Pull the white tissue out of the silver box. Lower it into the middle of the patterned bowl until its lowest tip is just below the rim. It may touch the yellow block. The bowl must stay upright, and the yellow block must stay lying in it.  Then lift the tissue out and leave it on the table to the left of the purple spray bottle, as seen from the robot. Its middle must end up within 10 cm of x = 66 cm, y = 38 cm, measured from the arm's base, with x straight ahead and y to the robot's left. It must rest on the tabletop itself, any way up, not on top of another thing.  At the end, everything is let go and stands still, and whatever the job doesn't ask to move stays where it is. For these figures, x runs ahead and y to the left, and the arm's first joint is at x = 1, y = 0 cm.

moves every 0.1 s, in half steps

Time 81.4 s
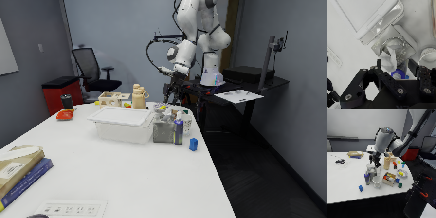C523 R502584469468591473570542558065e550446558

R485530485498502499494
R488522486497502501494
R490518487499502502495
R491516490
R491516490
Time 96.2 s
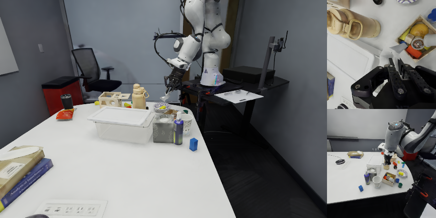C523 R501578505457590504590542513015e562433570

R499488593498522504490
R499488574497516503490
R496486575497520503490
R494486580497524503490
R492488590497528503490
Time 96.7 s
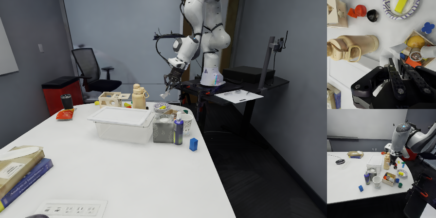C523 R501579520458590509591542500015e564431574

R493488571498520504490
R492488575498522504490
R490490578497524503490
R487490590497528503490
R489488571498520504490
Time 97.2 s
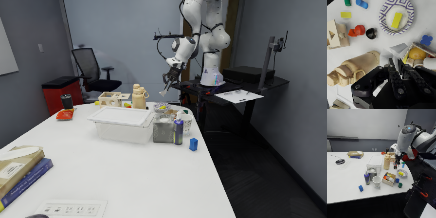C523 R499580535459590515589543485015e564429578

R486490572498522504490
R485490574498524504490
R483492589496528505490
R485490570498522504490
R485500570497524503490
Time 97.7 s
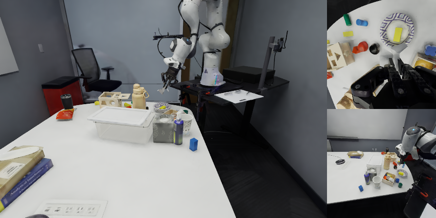C523 R497581549462590521585543471015e564428582

R484508572497528503490
R484514572498530506490
R484534572498524504490
R485554565499518502490
R485568559500514500490
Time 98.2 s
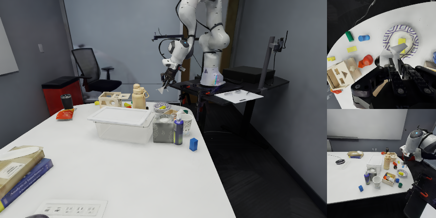C523 R496586563463589525579545458015e560430583

R483578545500510500490
R477576527
R475570513
R474560504
R475550502
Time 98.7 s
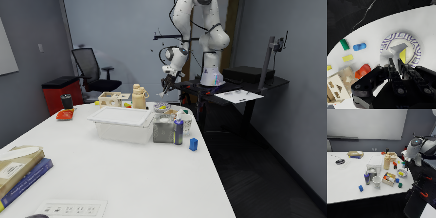C523 R496597569464590527577544455014e550436578

R474538500
R477530499
R477524497
R477522497
R477522497
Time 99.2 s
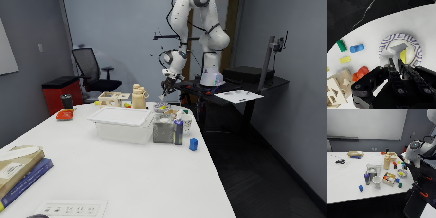C523 R496602569465590527577544455014e546439575

R480524496
R480522496
R481516494
R482510492
R480506491
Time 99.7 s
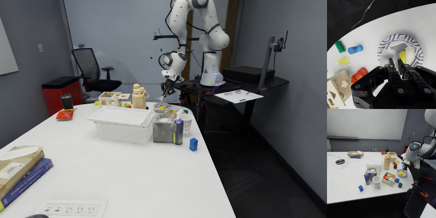C523 R495605570465590527577544455014e543442574

R480504491
R482502492
R486502492
R492502494
R495502496
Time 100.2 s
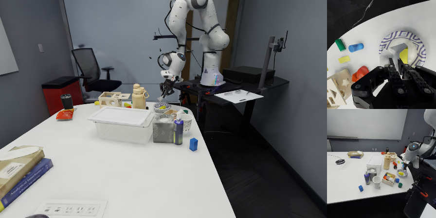C523 R493605569464590526577544454014e543442574

hold
hold
hold
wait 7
R495512502
R490522502
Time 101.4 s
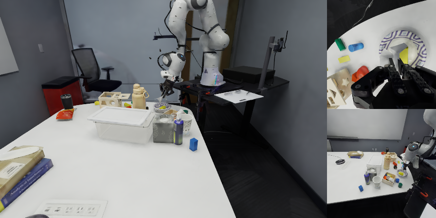C523 R493606569464589526577545455014e542443574

R491526500
R492532499
R494534498
R495532496
R495526496
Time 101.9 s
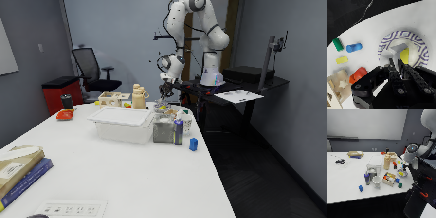C523 R492610569464589527578545456014e539446573

R495524496
R497528497
R498534495
R500536496
R502534496
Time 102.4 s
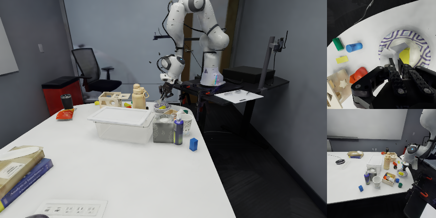C523 R491611569463589527578545456014e538447572

R502530496
R502528494
R502524494
R502524494
R502522494
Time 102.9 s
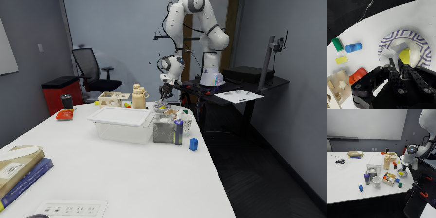C523 R491612569463589527577545456014e537447572

R504522495
R504522495
R502518494
R503516493
R504516495
R504516495
R504516495
R504516495
R504516495
R504516495
R506516496
R506516496
R506512496496506500490
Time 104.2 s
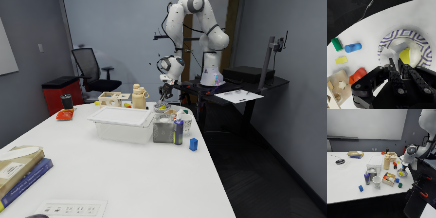C523 R491612569463589527577546455014e537448572

R508506497492512503490
R511498496486522512490
R513490495484530517490
R518490493480536522490
R522490490479538524490
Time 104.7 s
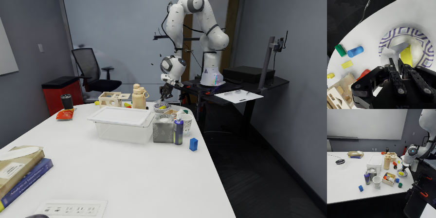C523 R491612569459587526565548441014e537448573

R524492489479536524490
R524494489480534522490
R524500491484526517490
R523504492488520512490
R519510495491512505490
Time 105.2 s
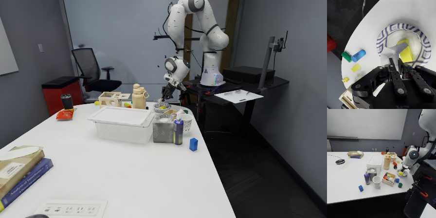C523 R492612568452584525547549427014e537448572

R518516499495506502490
R516522503
R516522503
R514520502
R514520502
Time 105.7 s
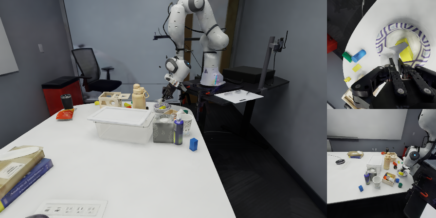C523 R492612567451583525545549425013e537447572

R514520502
R514522502
R516522503
R516522503
R516522503
R516522503
R516522503
R516522503
R516522503
R516522503
R518500499
R519478497
R522436490
R523394482
R529356463
R534332447
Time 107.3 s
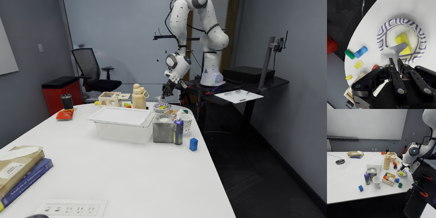C523 R493603563452584526544548424013e544441575

R535366459
R545380441500488500490
R551394428498482499490
R552412416498480499490
R550424410498480499490
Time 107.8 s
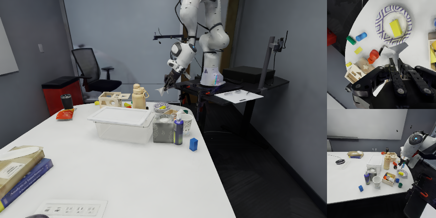C523 R497584549449584521549548427013e561430580

R545438415500482500490
R535456443500488500490
R532460446502490501490
R530462441502490501490
R531458428502488501490
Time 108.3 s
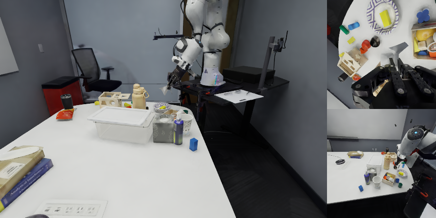C523 R503578535448584515555547431013e567428579

R524462440502488501490
R522460435501488503490
R521460431501488503490
R523458421501486503490
R522464435502490501490
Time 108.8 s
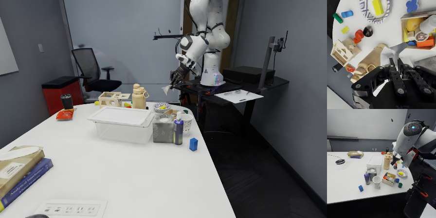C523 R507573521446583510560547435013e570427578

R520466433502488501490
R520468428502488501490
R521466417502486501490
R518474434502490501490
R519478430502490501490
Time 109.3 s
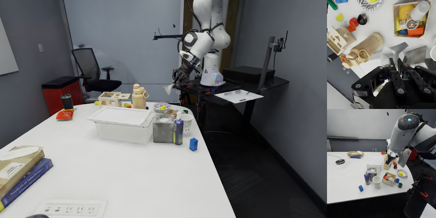C523 R510568507443582505563547439013e572428576

R519484425503488499490
R520484413503488499490
R516488428503490499490
R516490424503490499490
R515492419503488499490
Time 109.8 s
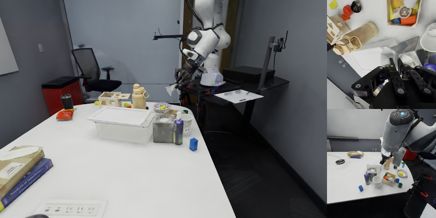C523 R512565494442581500567548443013e572429572

R517490409503488499490
R515492426505490498490
R514494421505490498490
R514496417505490498490
R515496406503488499490
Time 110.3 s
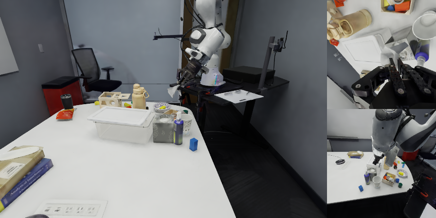C523 R514562479441581496570548447013e569432567

R513498425503490499490
R513500420503490499490
R512500416504488500490
R511498404504486500490
R510500422504490500490
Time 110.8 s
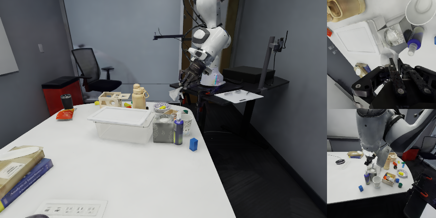C523 R516561464441580491573548451012e566436561

R511502420504490500490
R511504415504488500490
R512504403504486500490
R508504421504488500490
R510508417504488500490
